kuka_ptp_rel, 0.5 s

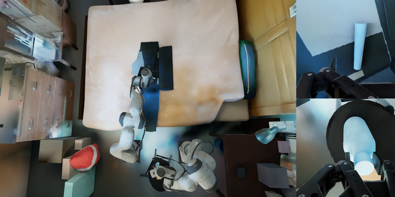R joints 72 -8 57 -165 53 165 -78, -200 9 72, -19 8 -98, -38 -93 0, 40. L joints -21 52 8 -72 -8 135 101, 774 89 89, 20 -6 -98, 91 -37 20, 87. Camera 264 -26 1721, 16 8 -98, 0 -100 -8

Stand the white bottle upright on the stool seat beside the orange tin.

R: PTP_REL {A1 0.04, A2 0.37, A3 0.06, A4 0.02, A5 -0.17, A6 0.35, A7 0.19}
R: GRIP(21.7)
L: GRIP(87.0)
